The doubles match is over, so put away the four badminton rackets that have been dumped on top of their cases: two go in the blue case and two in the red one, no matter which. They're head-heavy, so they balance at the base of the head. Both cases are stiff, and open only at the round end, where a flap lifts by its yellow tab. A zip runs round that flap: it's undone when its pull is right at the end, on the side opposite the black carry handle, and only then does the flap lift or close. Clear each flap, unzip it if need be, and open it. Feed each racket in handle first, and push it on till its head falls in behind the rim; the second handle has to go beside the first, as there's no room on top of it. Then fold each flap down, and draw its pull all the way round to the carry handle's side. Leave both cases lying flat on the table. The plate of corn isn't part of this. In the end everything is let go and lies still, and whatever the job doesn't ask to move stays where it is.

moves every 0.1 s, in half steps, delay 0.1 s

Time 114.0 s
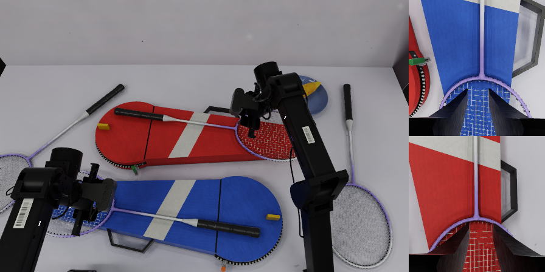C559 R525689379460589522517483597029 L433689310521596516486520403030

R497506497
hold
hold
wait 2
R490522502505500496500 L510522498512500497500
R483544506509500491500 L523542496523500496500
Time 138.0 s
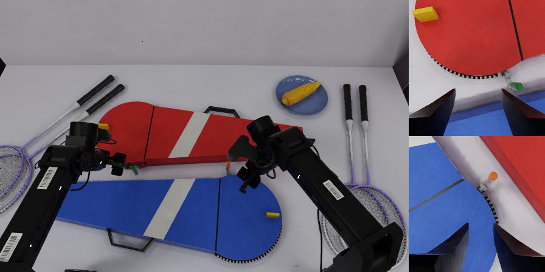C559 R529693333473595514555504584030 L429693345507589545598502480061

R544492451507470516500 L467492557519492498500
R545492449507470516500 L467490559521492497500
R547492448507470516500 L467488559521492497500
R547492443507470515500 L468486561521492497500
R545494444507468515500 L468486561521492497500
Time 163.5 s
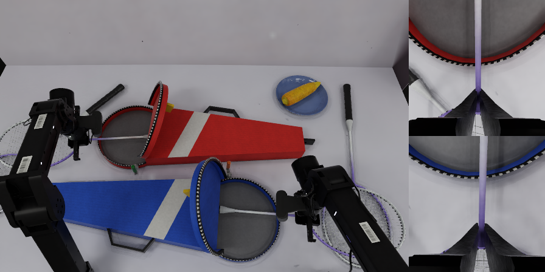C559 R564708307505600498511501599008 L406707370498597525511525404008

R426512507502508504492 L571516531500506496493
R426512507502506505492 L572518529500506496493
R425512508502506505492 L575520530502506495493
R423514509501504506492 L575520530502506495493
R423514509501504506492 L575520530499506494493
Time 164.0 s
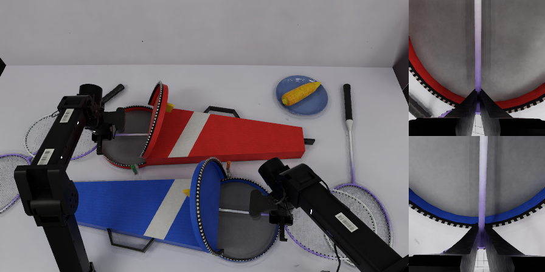C559 R547711308503600498512501599008 L422710377502597526505526404008

R423514509501504506492 L575518530499508494493
R423514509503504507492 L575520525499508494493
R423514509503504507492 L549516515500504496523
R423514509502504508492 L522510505498500496523
R450510505501504506522 L504506505499498498518
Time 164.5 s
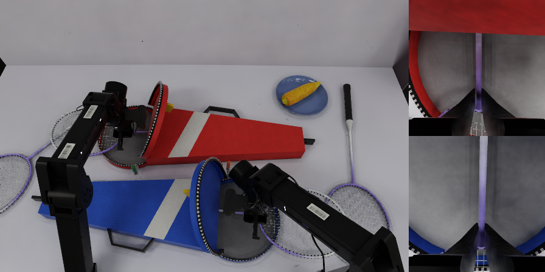C559 R532713310501600499513501599008 L435712381506596526501526404019

R477506502500504504522 L503508501
R492502502499502503518 L485486496
R492502502 L471462494497500503500
R494502501 L468454493
R510478498 L457474493498500505500
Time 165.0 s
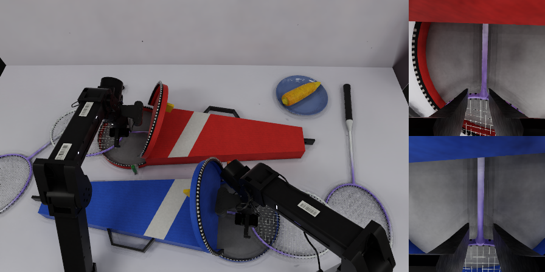C559 R528714310499600500514500599029 L432707382505596527502527404029

R527452496 L451492494498502505500
R531446495 L454500497
R546470490 L446500498501502506500
R562492487499496498500 L436498499501502506500
R575498486 L427498498502502508471
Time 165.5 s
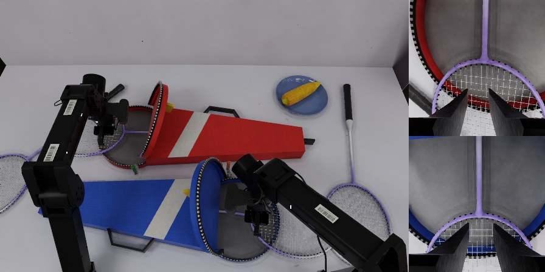C559 R537706309498600500515501599029 L419705381501596526501526404029

R574500488 L425500499502502508471
R575500490499494498500 L425498499502502508483
R574500488499494498500 L428498502502504508500
R574500488499494498500 L428500502501504506500
R574500488500494500500 L428506500499502507500
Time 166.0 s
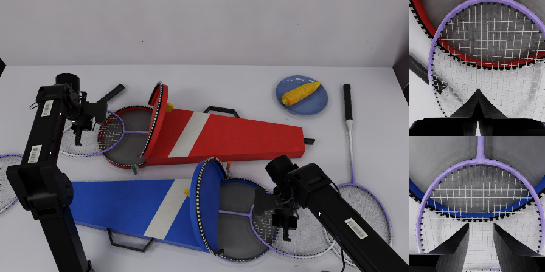C559 R555706307498600499514501599029 L400703381495596528499528404000

R574500488500492500500 L427506498499502507500
R573500486500492500500 L427506498499502507500
R572500485499492498500 L427506498499504507500
R572500485499492498500 L427506498499504507500
R573500486499492498500 L428506497499502507500
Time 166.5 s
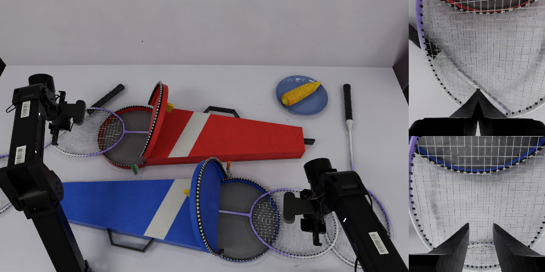C559 R572705304499600500513500599029 L382703381490595529497529404000

R573500486498492501500 L428506497498502505500
R572500485498492501500 L428508497498502505500
R570500486498492501500 L428508496496504506500
R569500486500492500500 L437520498498504505500
R569498488500492500500 L448534497
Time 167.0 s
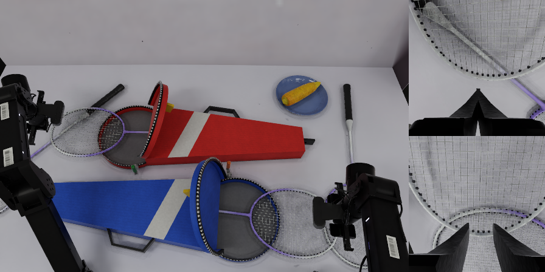C559 R588705302499600499511501599029 L366703380486594530496530405000

R562510491500492500500 L480544500
R554524493500492500500 L509546500
R523534496 L538528502
R494538501 L553504505
R466524502 L564494506
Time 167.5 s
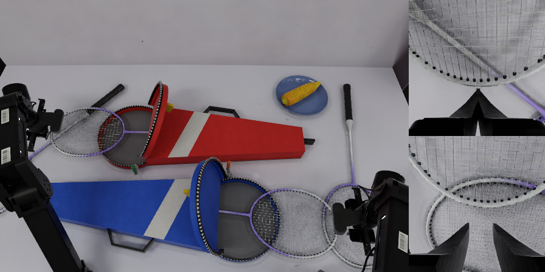C559 R599710300499600499508502600029 L366711379486595528494528404000

R452508505 L569500502
R439500506 L575504501
R433500502 L577504500
R426502501 L577502500
R424502502498506501500 L577504500
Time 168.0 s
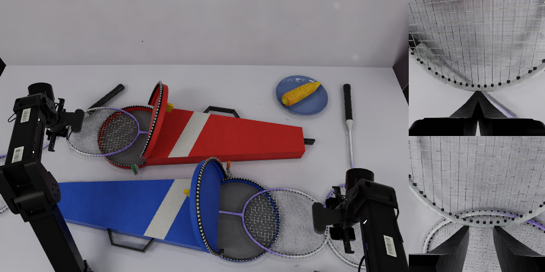C559 R585711302500600500505500600029 L384710379485595529493528404000

R424504502498506501500 L577504500
R427502503498506501500 L576504498
R427502503498506501500 L576502498
R426502505499506503500 L574502499
R431500507501506502500 L560504497
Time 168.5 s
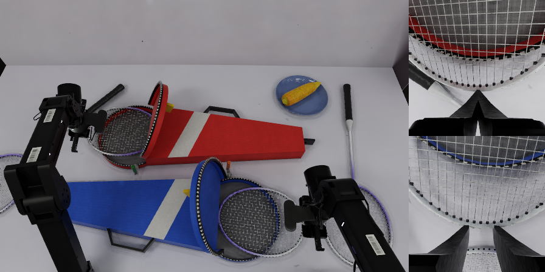C559 R568712303500600498506502600029 L401710379485594529493528404000

R438500509501506502500 L542504496
R451500507 L526502499
R460500505 L526502499
R467500504 L530502499
R470500503 L531502497
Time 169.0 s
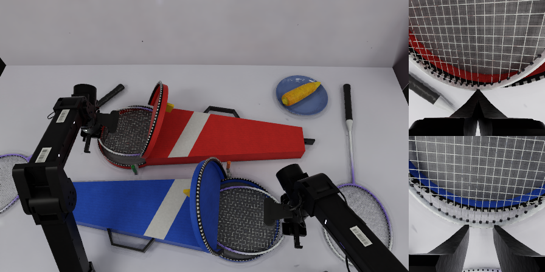C559 R557712304500600499507501600029 L409710379485594529493528404000

R481500502 L519502498
R484498503 L508502498
R482498504
R479500503
R479500503
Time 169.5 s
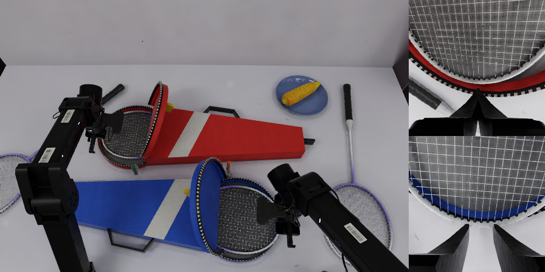C559 R553712305500600499508501600029 L411710378485594529493529404000

R479500503
R486500502
R492500502
R496500500
R496500500
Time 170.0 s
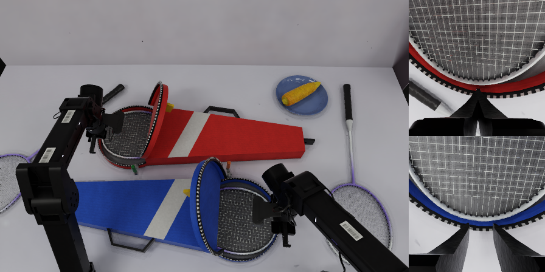C559 R551712305500600499508501600029 L411711378485594529493528404000

hold
hold
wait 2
R520480511501512502500 L481486493500494500500
R541460518501524502500 L465470485499488498500
R546458519502524499500 L462468484499486498500
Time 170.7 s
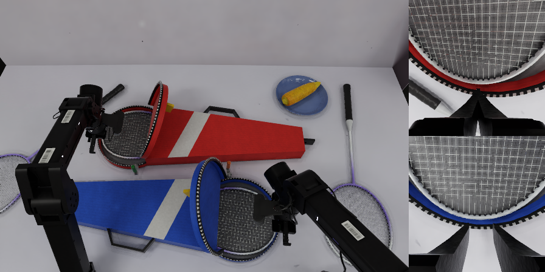C559 R553710306499600500513501599029 L410710378484594529495528404000

R549470515499522498500 L455470483499484498500
R557478520499524498500 L455476479498484496500
R558484522500532500500 L450480477498480495500
R550492519500538500500 L448484478499478494500
R549496520501542502500 L451490479499476494530
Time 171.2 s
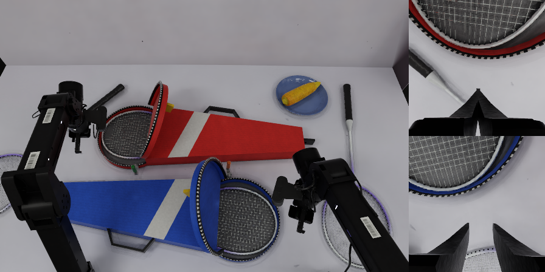C559 R565703312498600502536499593029 L399704373482595526509528404000

R552498522501544502500 L452494478498474492530
R555500525501544502500 L451496479498474492522
R556500527501544502500 L451498479498474492505
R558500526503546501500 L451502479499476494500
R559502528503546501500 L451504480498476492500
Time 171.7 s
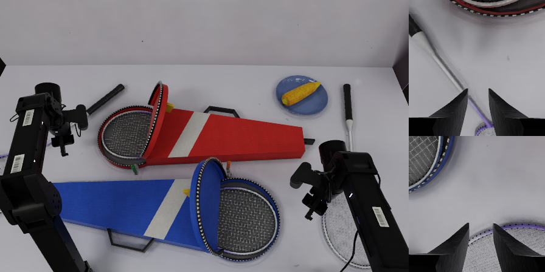C559 R578703318498600503566500575029 L386702368481596522529527408030

R559502528503544501500 L451506479498476492500
R560502530503544501500 L451506479498476492500
R559502528503546501500 L451506479498476492500
R559502528503546501500 L451506479498476492500
R559502528503546501500 L451506479498476492500
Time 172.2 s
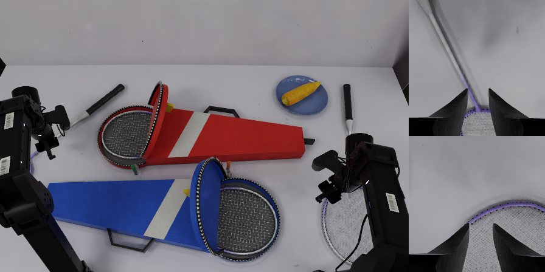C559 R592703324498600505588499547029 L374702363480596518548525416030

R562502529503546501500 L453506480498476492500
R561502527501546502500 L451506480498476492500
R561502527501546502500 L451506479498476492500
R555504525501542502500 L455506479498478492500
R549504520501536502500 L463506482499482494500
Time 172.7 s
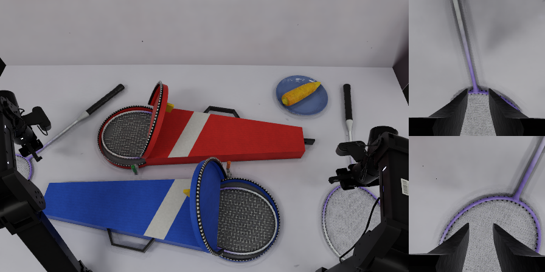C559 R606703331499600507599500513029 L362703359481597514564523427030

R540504515503530501500 L472506486499486494500
R524502509502518499500 L484506494498492496500
R519502509500514500500 L487506495498492496500
R522502510500514500500 L486506493498492496500
R523504507498516501500 L483504492498492496500
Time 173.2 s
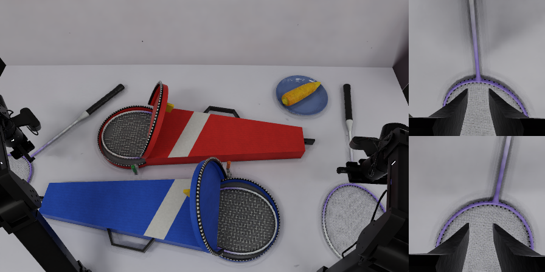C559 R613704334500600509600501495029 L356703356481598512571522433030

R520502506497514499500 L485504491498494496500
R518502505499512498500 L488506492498494496500
R520504504499512498500 L489506494500494496500
R521504503499512498500 L489506494500494496500
R517504503499510498500 L491504495500496496500
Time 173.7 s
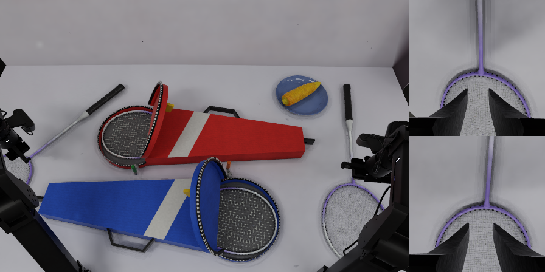C559 R616704336500600509599501485029 L353703355482598511574521437030

R512502501 L497506499
R509502500 L500506500
R508504498 L500506500
R508504498 L502504499
R508504498 L502504499
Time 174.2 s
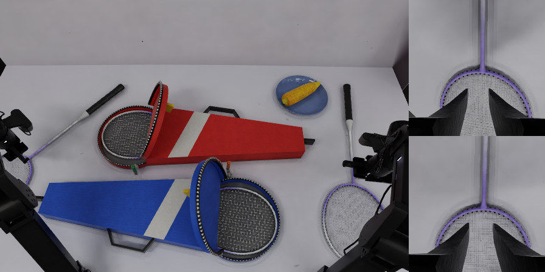C559 R617704336500600509598501482029 L352703354482598511575520437030

R506502499
hold
hold
hold
hold
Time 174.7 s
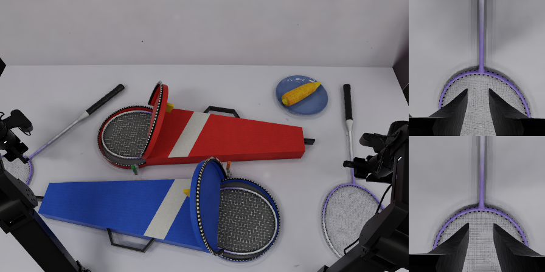C559 R618704336501600509598500482029 L352703354483598511576520437030

R503522512 L508520512
R505544524 L515540524
R505556531 L519554531
R503556530 L516554530
R502546519 L505544520
R501538511 L500536513
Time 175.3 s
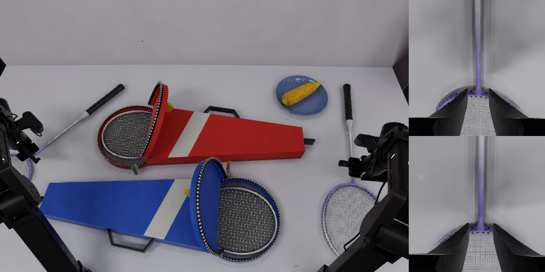C559 R619714341501600508598500482029 L355713359484598510576519437030

R499534507 L497532508
R498534505 L496534506
R496522502500498500470 L497524503499498503471
R496510502500498500470 L496512502499498503471
R497506499498498501483 L498508501499498503483
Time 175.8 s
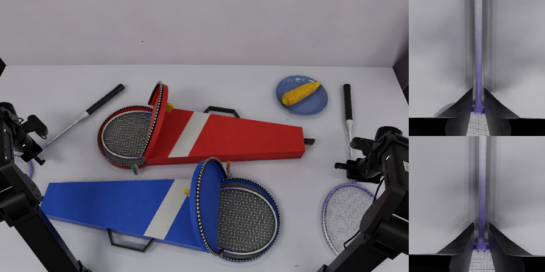C559 R619720343501600510598501482008 L355719360484598511576519438008

R499508498498500501493 L500506500499500503493
R499508498498500501493 L500508500498500501493
R499506498498500501493 L500508500498500501493
R499460498 L501464497
R499412498 L502420495
R498378492498494501493 L498392486497502503493
R495374485498488501493 L494392477497504503493
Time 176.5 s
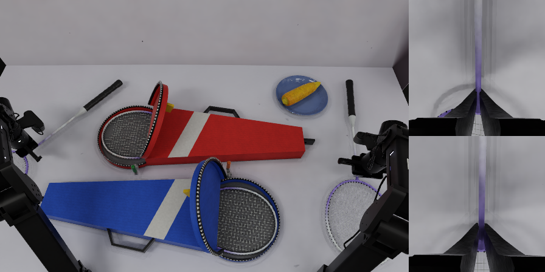C559 R620711344501600509598500482008 L355711361484598511576520438008

R498410468496474502493 L482426466494518505493
R502442455495464502493 L473458464492532506493
R502470457496456502493 L461478463493542508493
R501480469499454503493 L454476466495544509493
R499486474501452502493 L455474468495546509493
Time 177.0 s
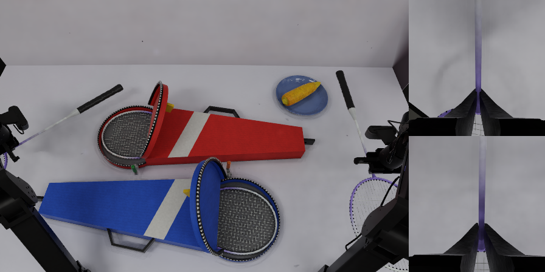C559 R622696338500600507600500504008 L349698354483598510563519425008

R500492471501452502493 L455474470495546509493
R500490467501452502493 L457478469495546509493
R500490467501452502493 L456484467494544507493
R499492465501452502493 L473488479498530505493
R499494465502452504493 L490494492499516503493
